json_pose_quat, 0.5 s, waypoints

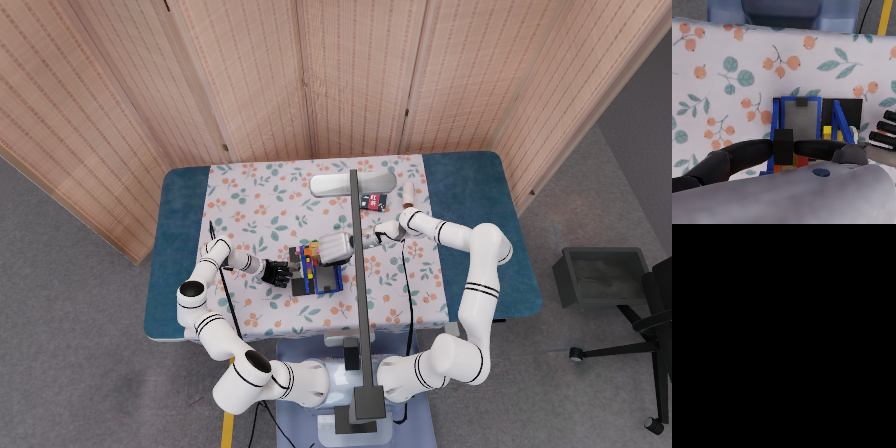R 344 25 220, -18 -2 -98, -7 100 -1, 15, tips -7 99 115, -21 113 146, -26 82 95, -39 82 75, -56 86 66. L 390 154 97, 29 -96 3, 11 0 -99, 26, tips 15 94 115, 38 124 140, 39 81 90, 54 82 79, 65 87 60. Camera -110 31 1359, 46 -1 -89, -7 -100 -2
{"right": {"position": [0.344, 0.025, 0.220], "rotation": [0.090, 0.033, -0.995, 0.006], "gripper": 0.015, "thumb": [-0.007, 0.099, 0.115], "index": [-0.021, 0.113, 0.146], "middle": [-0.026, 0.082, 0.095], "ring": [-0.039, 0.082, 0.075], "little": [-0.056, 0.086, 0.066]}, "left": {"position": [0.390, 0.154, 0.097], "rotation": [0.142, -0.065, 0.694, -0.702], "gripper": 0.026, "thumb": [0.015, 0.094, 0.115], "index": [0.038, 0.124, 0.140], "middle": [0.039, 0.081, 0.090], "ring": [0.054, 0.082, 0.079], "little": [0.065, 0.087, 0.060]}}

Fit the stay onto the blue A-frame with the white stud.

{"right": {"position": [0.345, 0.025, 0.222], "rotation": [0.091, 0.032, -0.995, 0.007], "gripper": 0.000, "thumb": [-0.007, 0.099, 0.116], "index": [-0.021, 0.114, 0.146]}, "left": {"position": [0.393, 0.157, 0.096], "rotation": [0.147, -0.067, 0.697, -0.699], "gripper": 0.032, "thumb": [0.015, 0.094, 0.114], "index": [0.038, 0.123, 0.139]}}
